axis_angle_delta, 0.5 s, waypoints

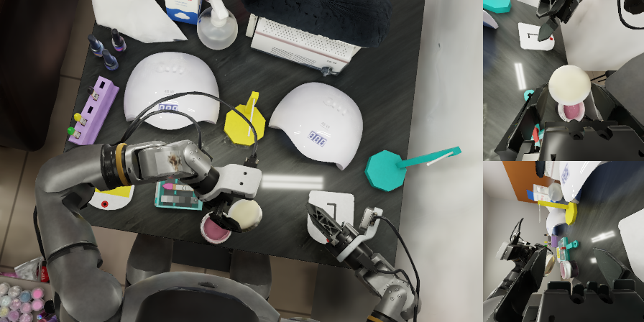R 191 -186 91, 58 75 -30, -7 -32 -94, 70. L 165 -52 114, -36 -70 -61, -91 14 38, 63. Camera 146 30 859, 15 -9 -99, 17 -98 11

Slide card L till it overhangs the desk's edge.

right position: 1.7 -1.3 -0.7; rotation: -0.93 0.25 0.29 14.2; gripper: 6.5
left position: 0.3 2.3 -0.7; rotation: 0.49 -0.69 -0.54 15.1; gripper: 5.8
